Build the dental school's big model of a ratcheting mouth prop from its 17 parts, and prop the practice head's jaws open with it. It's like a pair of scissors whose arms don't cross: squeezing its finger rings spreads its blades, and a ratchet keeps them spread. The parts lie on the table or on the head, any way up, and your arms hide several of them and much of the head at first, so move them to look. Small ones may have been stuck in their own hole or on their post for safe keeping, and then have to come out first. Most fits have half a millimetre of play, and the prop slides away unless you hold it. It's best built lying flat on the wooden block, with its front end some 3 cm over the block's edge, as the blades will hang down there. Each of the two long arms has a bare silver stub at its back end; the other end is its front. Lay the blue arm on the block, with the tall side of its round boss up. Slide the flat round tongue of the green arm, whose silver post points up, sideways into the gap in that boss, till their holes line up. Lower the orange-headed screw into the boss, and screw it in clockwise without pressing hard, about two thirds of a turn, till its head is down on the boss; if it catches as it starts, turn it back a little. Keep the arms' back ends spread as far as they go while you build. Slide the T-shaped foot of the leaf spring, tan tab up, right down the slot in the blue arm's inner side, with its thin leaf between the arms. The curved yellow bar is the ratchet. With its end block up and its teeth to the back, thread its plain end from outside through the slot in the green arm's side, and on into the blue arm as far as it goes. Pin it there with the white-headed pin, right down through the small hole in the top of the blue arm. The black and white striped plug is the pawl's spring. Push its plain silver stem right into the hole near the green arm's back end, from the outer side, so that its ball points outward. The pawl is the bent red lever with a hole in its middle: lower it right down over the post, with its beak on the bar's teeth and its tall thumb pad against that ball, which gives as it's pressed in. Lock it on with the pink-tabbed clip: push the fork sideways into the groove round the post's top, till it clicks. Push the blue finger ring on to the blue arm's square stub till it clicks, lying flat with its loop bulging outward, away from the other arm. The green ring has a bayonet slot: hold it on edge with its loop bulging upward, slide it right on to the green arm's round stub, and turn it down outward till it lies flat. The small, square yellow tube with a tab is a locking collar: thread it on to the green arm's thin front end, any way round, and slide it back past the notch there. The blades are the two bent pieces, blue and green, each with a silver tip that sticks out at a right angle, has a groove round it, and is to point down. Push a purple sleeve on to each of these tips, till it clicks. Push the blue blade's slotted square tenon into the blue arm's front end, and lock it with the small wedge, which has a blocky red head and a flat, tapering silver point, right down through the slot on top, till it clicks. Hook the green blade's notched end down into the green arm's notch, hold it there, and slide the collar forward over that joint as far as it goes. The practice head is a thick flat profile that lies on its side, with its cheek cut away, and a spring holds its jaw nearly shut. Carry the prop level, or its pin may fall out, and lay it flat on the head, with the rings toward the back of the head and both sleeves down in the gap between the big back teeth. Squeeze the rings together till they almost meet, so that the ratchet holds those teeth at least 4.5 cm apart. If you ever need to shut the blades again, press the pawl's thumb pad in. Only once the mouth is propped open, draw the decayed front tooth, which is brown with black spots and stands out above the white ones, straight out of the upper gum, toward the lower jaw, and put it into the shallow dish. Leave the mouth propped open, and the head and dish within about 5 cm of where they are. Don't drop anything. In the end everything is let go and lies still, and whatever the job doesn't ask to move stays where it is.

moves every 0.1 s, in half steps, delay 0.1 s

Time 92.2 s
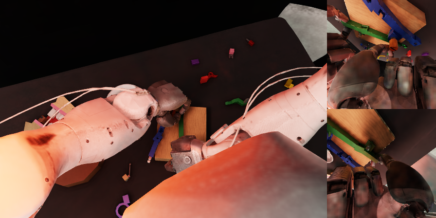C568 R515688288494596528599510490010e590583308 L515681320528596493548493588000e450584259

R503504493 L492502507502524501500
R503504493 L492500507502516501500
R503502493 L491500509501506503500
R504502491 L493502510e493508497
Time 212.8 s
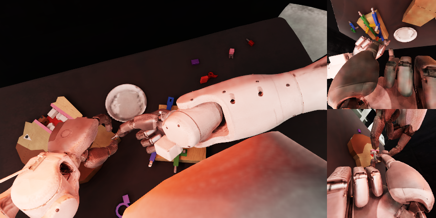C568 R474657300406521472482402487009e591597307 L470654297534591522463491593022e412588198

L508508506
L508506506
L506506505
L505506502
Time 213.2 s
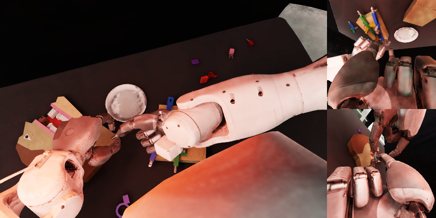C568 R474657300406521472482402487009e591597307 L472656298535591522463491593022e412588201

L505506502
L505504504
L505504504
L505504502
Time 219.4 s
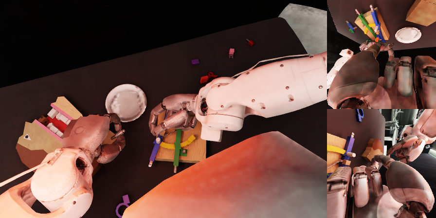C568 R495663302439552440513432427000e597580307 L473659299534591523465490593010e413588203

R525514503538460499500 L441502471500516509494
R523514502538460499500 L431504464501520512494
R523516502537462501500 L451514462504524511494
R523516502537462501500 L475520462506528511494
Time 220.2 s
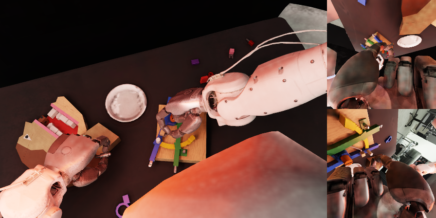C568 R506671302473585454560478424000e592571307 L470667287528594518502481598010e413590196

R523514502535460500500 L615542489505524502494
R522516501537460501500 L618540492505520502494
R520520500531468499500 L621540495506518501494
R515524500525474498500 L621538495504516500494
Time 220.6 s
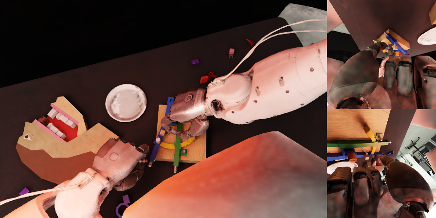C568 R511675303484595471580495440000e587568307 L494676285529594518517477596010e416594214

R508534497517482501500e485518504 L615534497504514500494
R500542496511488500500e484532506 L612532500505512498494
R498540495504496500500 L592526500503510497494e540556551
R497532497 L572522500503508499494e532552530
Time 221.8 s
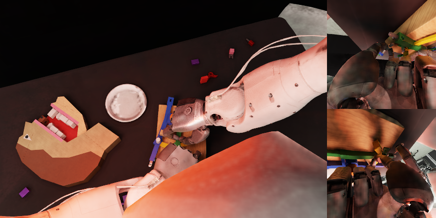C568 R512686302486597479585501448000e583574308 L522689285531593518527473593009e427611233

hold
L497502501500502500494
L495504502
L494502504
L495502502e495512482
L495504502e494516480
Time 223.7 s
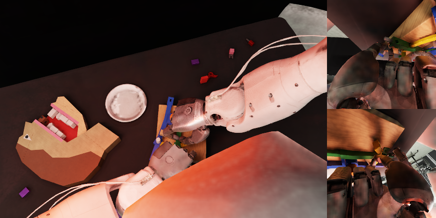C568 R512686302486597479585501448000e583574308 L518689286531594517532473591009e425612228

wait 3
L495500502
L492500503
L490502502
L493502501
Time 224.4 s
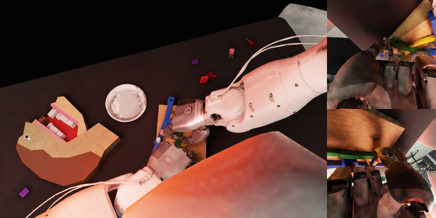C568 R512686302486597479585501448000e583574308 L517689286531593517532473591009e425612228

L493502501
L490502502
L488502501
L490502502
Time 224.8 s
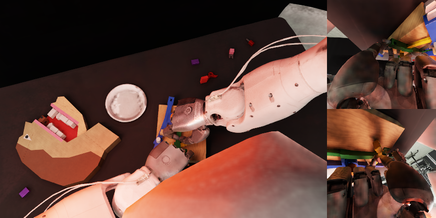C568 R512686302486597479585501448000e583574308 L516689286531593517532473591009e424612227

L495502502
Le499506493
Le499506493
hold
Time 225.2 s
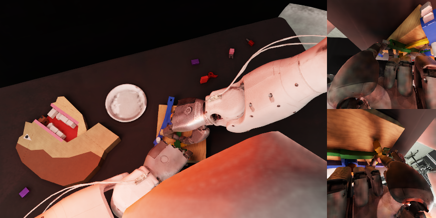C568 R512686302486597479585501447000e583574308 L516689286531593517532473591009e424612226

hold
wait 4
R500482500 L497500501500500500519
R501464503 L497500501500500500519
R504454515502504501526 L498488499500500500513
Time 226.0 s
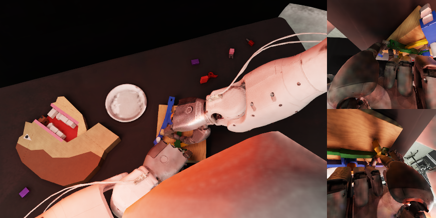C568 R513681303487597479585500447004e585570307 L515689286531594517532473591022e423611226

R510452526503508499526 L501472498
R520458548505516498517 L499464502
R525464566506524496500 L499462502
R528486574509528495500 L500478500
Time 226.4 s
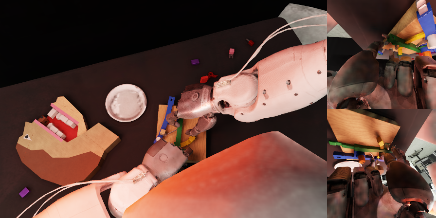C568 R517674312487598484578500438023e590565306 L515683286531594517532473591023e422610225

R529504577509528495500 L502494501
R535520588510534493500
R540530600512538492500
R543536603512540492500
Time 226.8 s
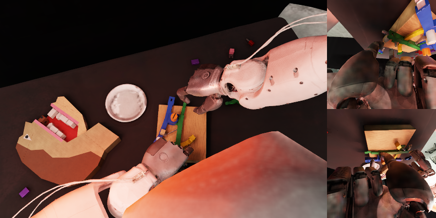C568 R525678331490599495560502420023e592567306 L515682286531594517532473591023e422609225

R542536605512540492500
R537532594510536493500
R533528583509532495500
R525522562506524496500
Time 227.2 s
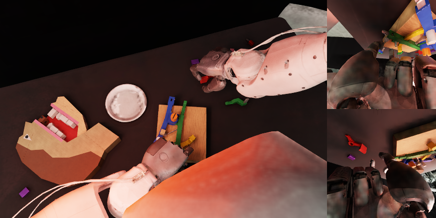C568 R534686354496600506534507406023e591573307 L515682286531594517532473591023e422609225

R517518545506518496500
R504508524503508499500
R498500504 Le499506493
R496498500 Le499506493
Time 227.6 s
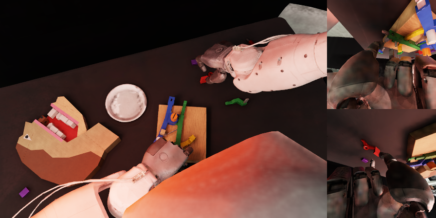C568 R536687358497600508528508404023e590576308 L515682286531593517532473591023e422609225

R496498500
R496498498
R496498498
hold
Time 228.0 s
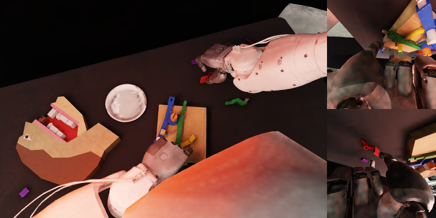C568 R536687358497600508529508404023e590576308 L515682286531593517532473591023e422610224

hold
hold
hold
R498512499500502500500
R496524500498506499500
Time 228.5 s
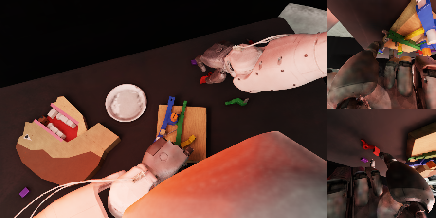C568 R536688358497600508528508404023e589577308 L515682286531593517532473591023e422610224

R496528498498506499500
R497518497
R498516499
R499518502497502501500
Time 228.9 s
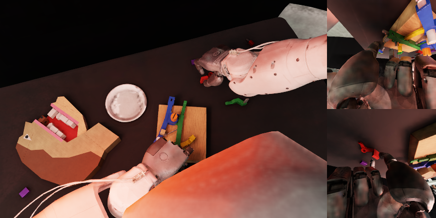C568 R535692358497600507525508404023e587581308 L515682286531593517532473591023e422610224

R501520498
R501518498
R498510499500500500475
R500502500500500500475
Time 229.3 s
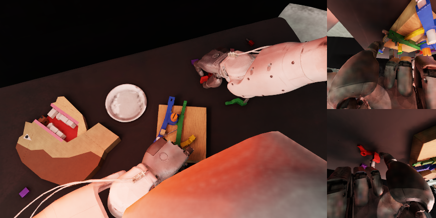C568 R535696358497600506525506403005e587583309 L515682286531593517532473591023e422610224

hold
hold
hold
R500488500
R500476500
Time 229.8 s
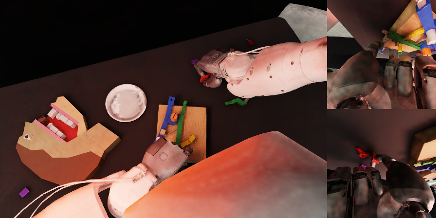C568 R534695358497600506525506403005e587583308 L515682286531593517532473591023e422610224

R502484501
R502484501
R503476499
R502472501
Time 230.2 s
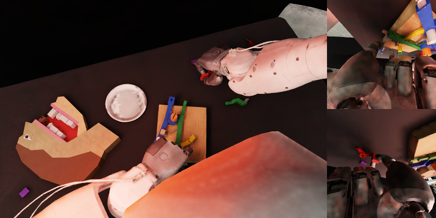C568 R534690358497600506525506403005e588579308 L515682286531593517532473591023e422610224

R502486501
hold
hold
hold
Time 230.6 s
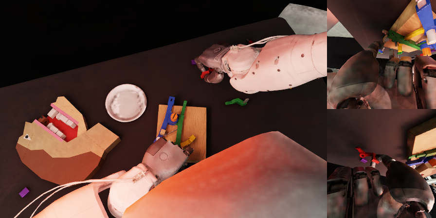C568 R535688358497600506525507403005e589576308 L515682286531593517532473591023e422610224

R499490484501492498498 L498492514494494495500
R493480466501484498498 L498484530489488491500
R488466449502476501498 L501482547483484488500
R485458432500470500498 L500482559479478484500
R483448416500464500498 L500488568476474480476
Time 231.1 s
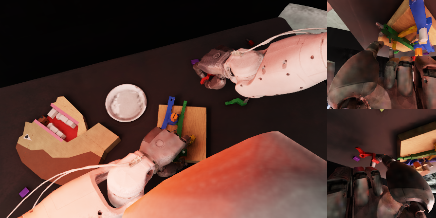C568 R532681344497600505545506411005e592567306 L514678298540591509515484598014e424611228

R479442405500458500498 L501500571474474479476
R478438402500458500498 L501504560477478483500
R479438401502458501498 L502504549482482485500
R478448398501456503498 L503518532489488491500
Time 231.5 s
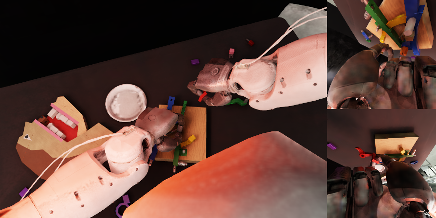C568 R529669325495600504568506427005e593557302 L514679309549587502499498600000e428613232

R477456395500454500498 L505530518494494495500
R479474396500454500498 L504532506
R478490398500454500498 L502528501
R480512403500458500498 L499520497
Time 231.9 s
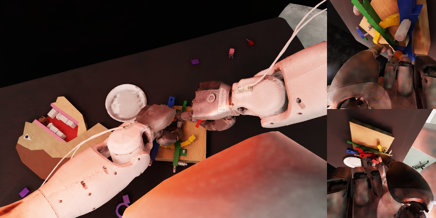C568 R524664303494600502589507454005e591550300 L515685311551586501497501600000e430616234

R481528410500462500498 L497512497
R486544425498470499498 L498506499
R488552440500474500498
R492550464500484500498
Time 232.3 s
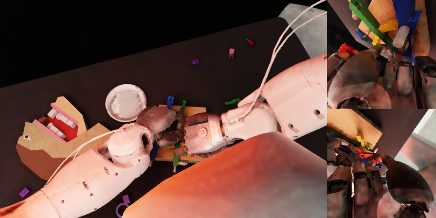C568 R521672287493600501597507477005e583554302 L515686311552586501497501600000e431617234

R496546485
R498524495e498526510
R499506497e507510503
hold
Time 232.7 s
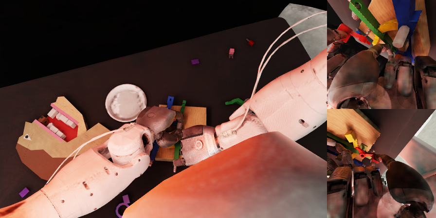C568 R521678285494600501598506479005e579560305 L515686311552586501497501600000e431617234

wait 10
R500502500
R499506502503500499498
R499506502505502498498
R497506501
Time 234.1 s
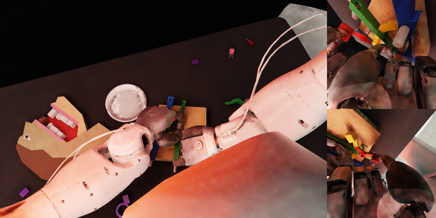C568 R521679285494600503597506479005e578561305 L515686311552586501497501600000e431617234

R497508501503502497498
R499506502
hold
Re510504502
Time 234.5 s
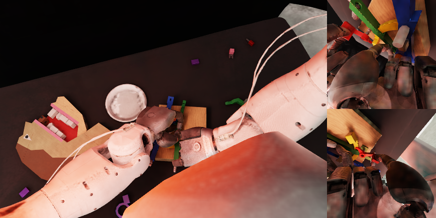C568 R520680285496600504597505478005e577561305 L515686311552586501497501600000e431617234

Re510504502
hold
hold
hold
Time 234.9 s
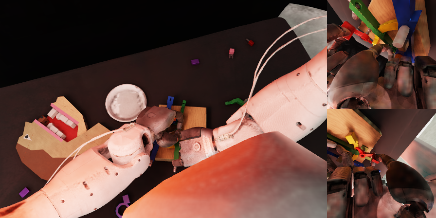C568 R520680285496600504597505478005e578562305 L515686311552586501497501600000e431617234

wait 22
R498500499501500498498
hold
hold
hold
hold
hold
hold
hold
hold
hold
hold
hold
hold
hold
hold
R500502500
R500506500
R500506500
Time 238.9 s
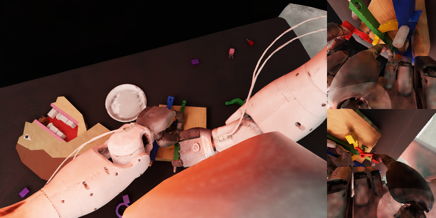C568 R520680285496600504597504478005e578562305 L515686311552586501497501600000e431617234

R500506500
R500506500
R500506500
R500506500
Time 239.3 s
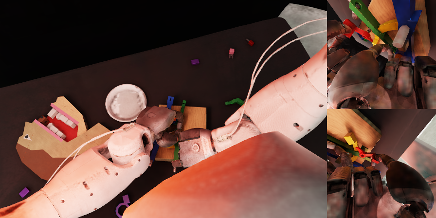C568 R520681285496600505597504478005e578563305 L515686311552586501497501600000e431617234

R500508500e513514506
R500506500e515514505
hold
hold
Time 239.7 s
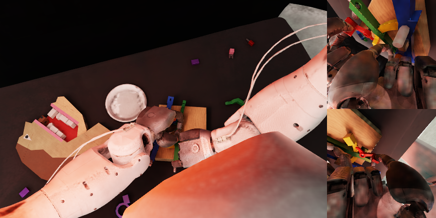C568 R520682285496600504597505478005e579565306 L515686311552586501497501600000e431617234

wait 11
R498502499501504498498
R498506499501506498498
R498508499500508500498
R496506498500512500498
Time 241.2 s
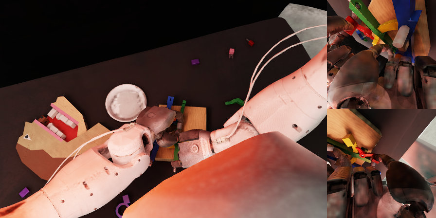C568 R520683285497600505597504475005e579566306 L515686311552586501497501600000e431617234

R496504498501516498498
R496504498501512498498e517518506
R498506499e520520505
R500506500
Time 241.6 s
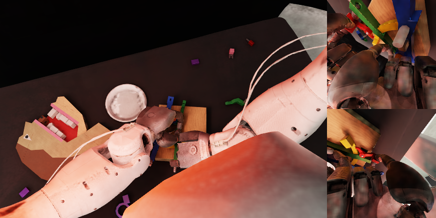C568 R519684285498600505594504467005e580569307 L515686311552586501497501600000e431617234

R500506500
R500508500
R500506500
Re514512502
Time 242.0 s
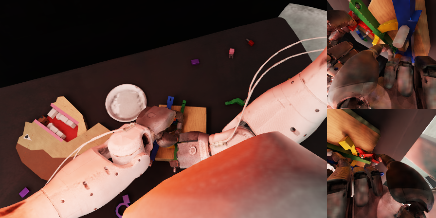C568 R519685285498600505595504468005e581571307 L515686311552586501497501600000e431617234

Re514510502
hold
hold
hold
